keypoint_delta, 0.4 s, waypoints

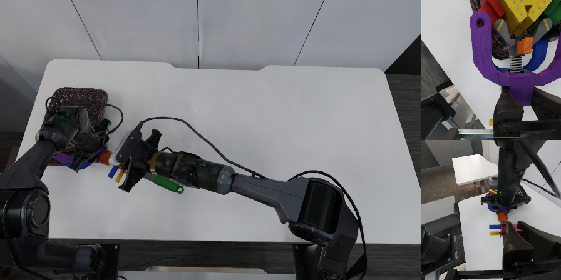R -207 658 250, -78 53 33, 39 1 92, 16. L -314 765 297, -6 100 1, 41 1 91, 36. Camera 903, 2 91 41, 100 -3 0

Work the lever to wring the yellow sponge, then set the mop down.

R525545488481449518478448510 L500499501485500470514502535
